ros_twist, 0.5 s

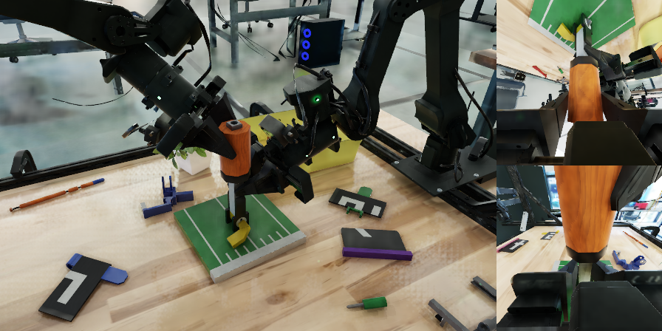R 43 -28 96, -9 96 -28, 100 9 0, 18. L 43 -25 177, -49 -59 -63, 77 -64 1, 44. Camera -391 168 452, 75 -37 -55, -45 -89 0

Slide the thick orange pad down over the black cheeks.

right_twist: {linear: {x: -0.001, y: -0.002, z: 0.002}, angular: {x: 0.01, y: -0.01, z: 0.01}}
right_gripper: {position: 0.042}
left_twist: {linear: {x: 0.000, y: 0.000, z: 0.000}, angular: {x: 0.00, y: 0.00, z: 0.00}}
left_gripper: {position: 0.000}
